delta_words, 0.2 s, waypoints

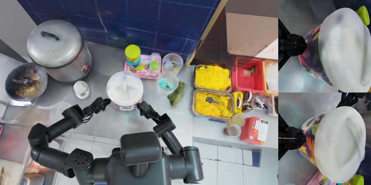R 9 1326 336, -48 70 53, 69 -7 72, 0. L -220 1342 375, 50 69 52, 61 15 -78, 0. Camera 1452, 1 95 31, 100 -1 0

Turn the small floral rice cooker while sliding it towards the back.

R left 8 up 13 tipaway 1 ccw 1 tipleft 1 L right 3 up 8 away 5 tipaway 1 tipright 1
